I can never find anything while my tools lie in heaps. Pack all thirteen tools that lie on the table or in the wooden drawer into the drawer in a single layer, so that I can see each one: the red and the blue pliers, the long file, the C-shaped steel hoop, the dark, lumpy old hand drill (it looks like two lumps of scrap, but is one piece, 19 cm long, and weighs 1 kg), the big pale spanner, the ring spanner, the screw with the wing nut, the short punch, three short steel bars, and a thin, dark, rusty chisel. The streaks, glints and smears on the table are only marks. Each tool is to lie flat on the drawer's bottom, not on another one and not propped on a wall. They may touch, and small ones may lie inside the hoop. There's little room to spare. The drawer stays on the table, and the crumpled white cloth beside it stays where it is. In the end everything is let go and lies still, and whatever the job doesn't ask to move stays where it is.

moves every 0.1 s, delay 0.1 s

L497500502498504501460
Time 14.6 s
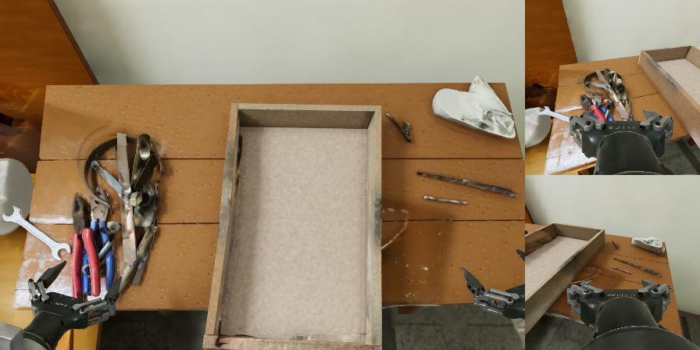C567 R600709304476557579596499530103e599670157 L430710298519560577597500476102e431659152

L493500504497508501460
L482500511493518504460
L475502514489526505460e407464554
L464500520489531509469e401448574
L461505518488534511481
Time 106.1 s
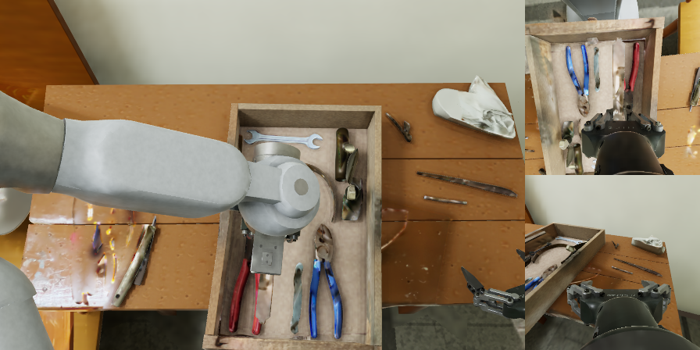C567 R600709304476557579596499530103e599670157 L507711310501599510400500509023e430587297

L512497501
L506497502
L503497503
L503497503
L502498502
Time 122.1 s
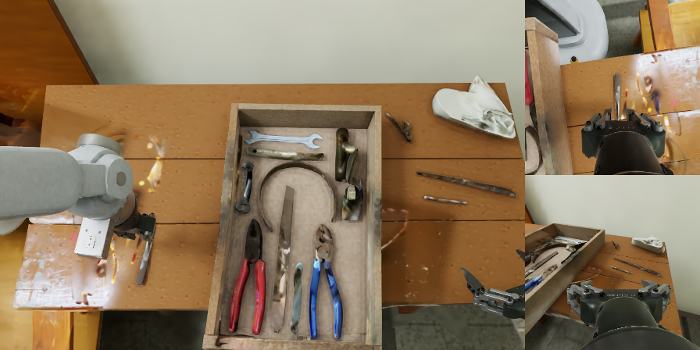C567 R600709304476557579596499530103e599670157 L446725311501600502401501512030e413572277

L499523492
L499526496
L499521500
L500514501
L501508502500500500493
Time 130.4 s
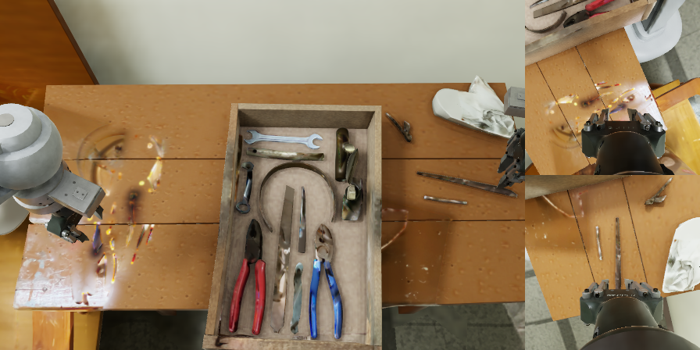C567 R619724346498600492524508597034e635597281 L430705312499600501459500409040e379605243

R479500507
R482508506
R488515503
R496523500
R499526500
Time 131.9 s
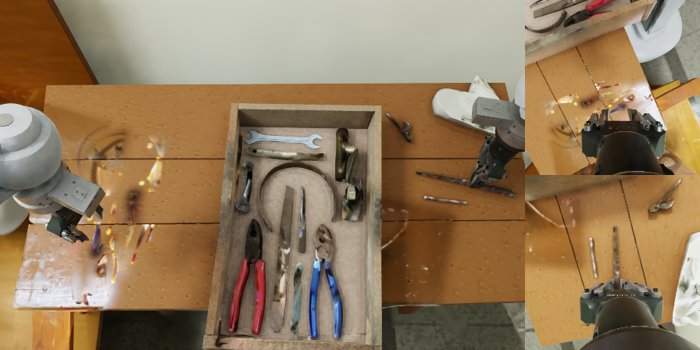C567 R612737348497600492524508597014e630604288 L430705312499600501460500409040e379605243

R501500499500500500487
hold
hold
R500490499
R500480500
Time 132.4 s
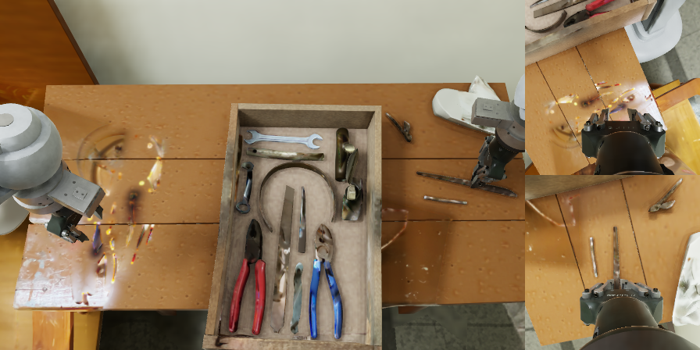C567 R612736348498600492524508597014e630602288 L430705312499600501460500409040e379605243

R493459498500495500490
R488445494500490500490
R471446484500479501490
R458456475499469501490
R446476464498462500490
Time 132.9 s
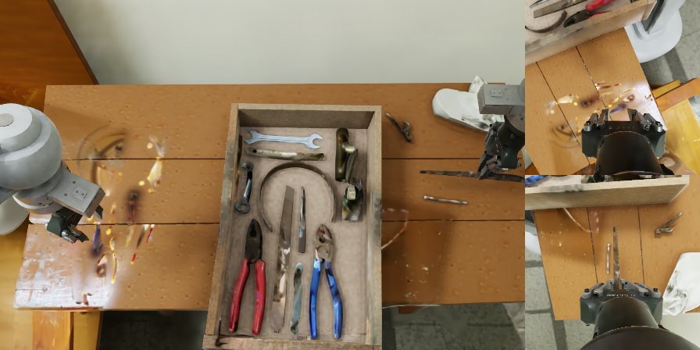C567 R608718345499600492509508599014e631590283 L430705312499600501460500409040e379605243

R443490463498459500490
R440498458497457500490
R441498460498457500490
R440498461498458500490e477489513
R441499460498458499490e473492517
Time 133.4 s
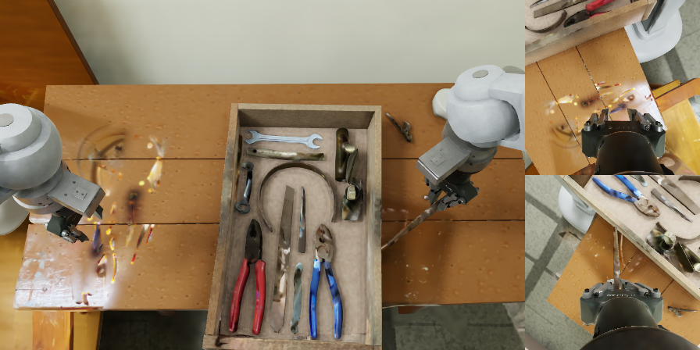C567 R579712324508599491436512576014e620579285 L430705312499600501460500409040e379605243

R441500459498457499490
R441500458498457499490
R446500461498460498490
R449500464499463498490
R464500474499474499490e475505515
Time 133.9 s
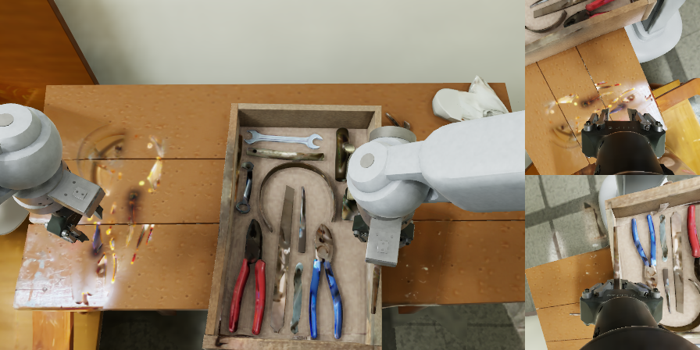C567 R554712307516599497403516520014e604574292 L430705312499600501460500409040e379605243

R477500482499483500490e490511511
R489501491499493500490
R495500496
hold
hold
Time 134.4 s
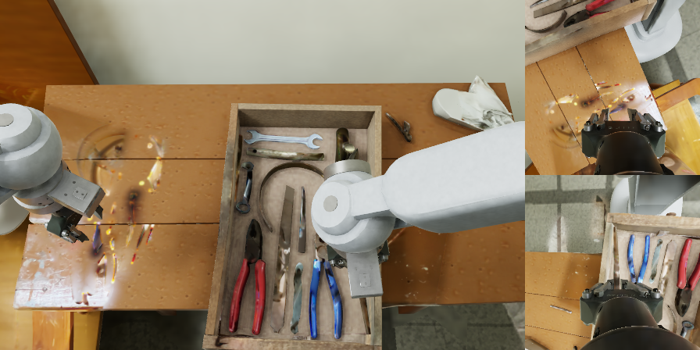C567 R544712299517599501402517493014e596577297 L430705312499600501460500409040e379605243

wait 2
R500500499
hold
R501510499
R501519499e506523511
R502533498e505536517
R499542498
R500543497
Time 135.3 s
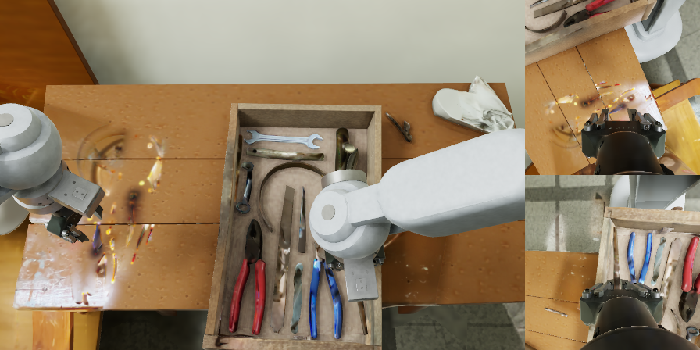C567 R544718299517599502402517493014e597584300 L430705312499600501460500409040e379605243

R502539498e499537513
R502528499e506532508
R501519497
R499508500500501501514
R500502500500500501507
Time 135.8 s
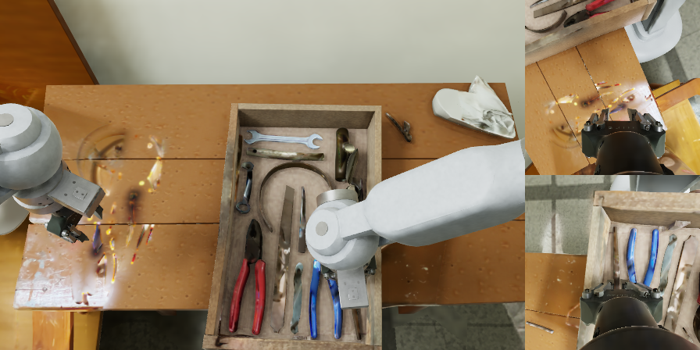C567 R544735298517599501402517493014e595599306 L430705312499600501460500409040e379605243

R501500501500500500505e508507499
Re507507499
hold
hold
hold
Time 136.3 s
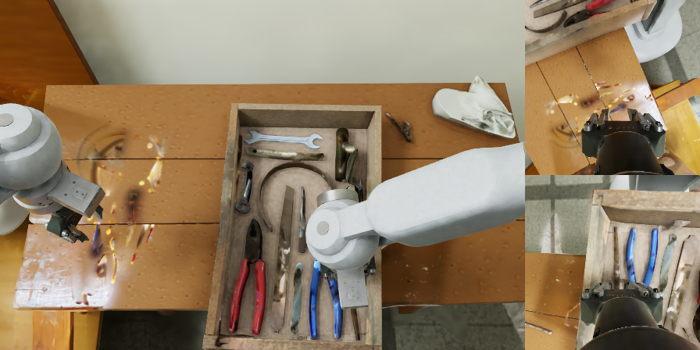C567 R544735298517599500402517493021e598601306 L430705312499600501460500409040e379605243

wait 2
R500490500
R500479500
R500459501501501501500
R501445502e524470481
R511451510501511502500e535476475
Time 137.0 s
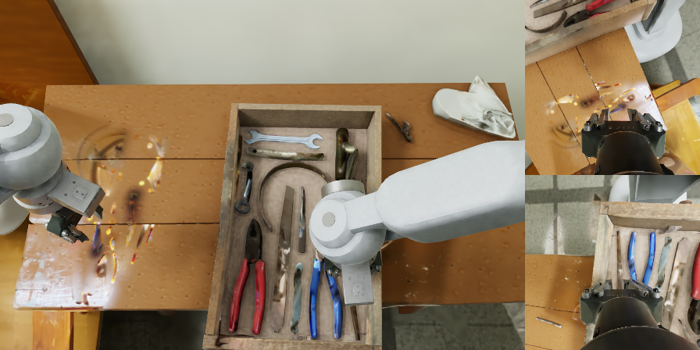C567 R545724298517599500402517494021e602595302 L430705312499600501460500409040e379605243

R521465516501520503500
R538482525502532503504
R548493531502539503500
R556500533502543503500
R556500534503544504500
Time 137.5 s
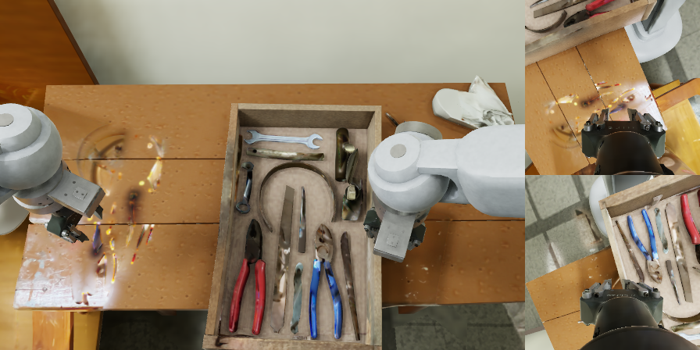C567 R561712309511599495410512541024e623591289 L430705312499600501460500409040e379605243

R555500533503544503500
R555500534503544503500
R555501534504544502500
R557502534505545501500
R552516531504541501500
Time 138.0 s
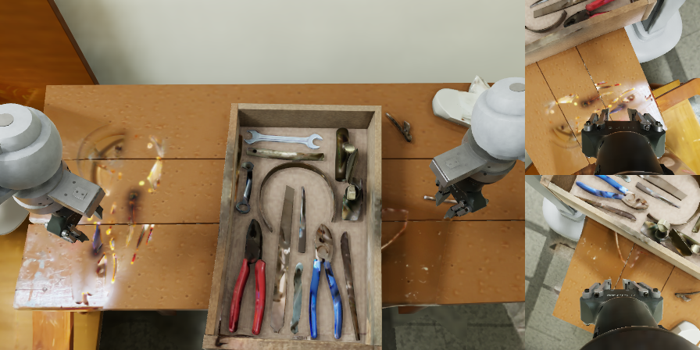C567 R587712326501600496465504594024e641597274 L430705312499600501460500409040e379605243

R549531529504538500500
R536533519502527500500
R524526512501517500500
R510513506501508500500e498501504
R504504502e497496503
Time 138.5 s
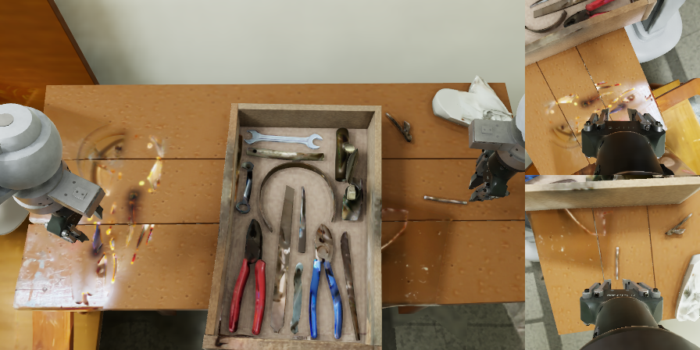C567 R604724337499600501514500599024e646605270 L430705312499600501460500409040e379605243

hold
hold
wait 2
R495500500
R491500501
R483501502
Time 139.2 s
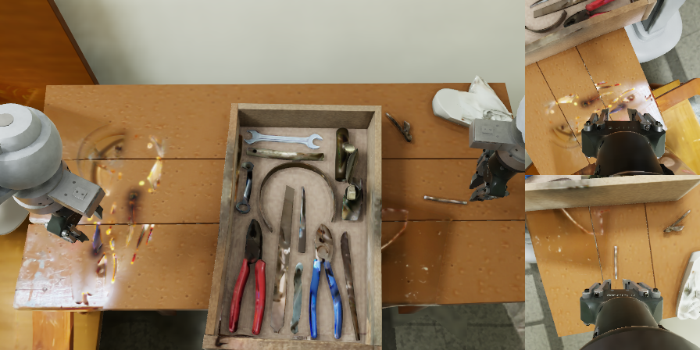C567 R604724337500600501515499599024e644604272 L430705312499600501460500409040e379605243

R477501504e487493517
R480509503e486494519
R489515502500498499500
R497524499
R499528498
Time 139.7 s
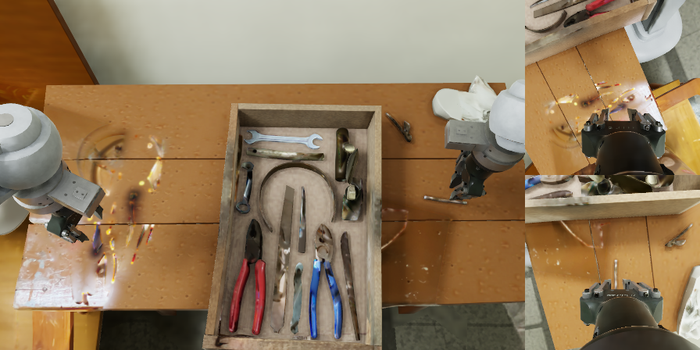C567 R596728339500600502514498599024e640603278 L430705312499600501460500409040e379605243

R501522499
R500514500e491498511
R500508501500501500492e490493510
R503506500500500499492
R502504501500500499488
